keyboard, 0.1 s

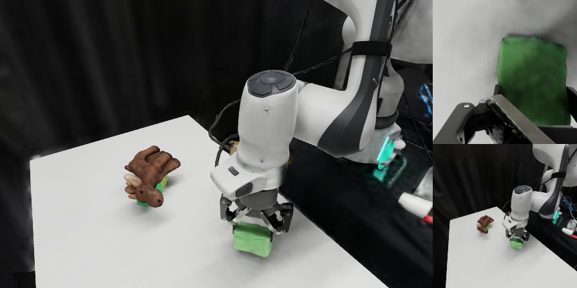R 76 479 360, 1 100 0, 97 -1 -25, 71. Camera 537, 0 56 83, 100 1 0

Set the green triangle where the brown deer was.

> d1 f3 x40
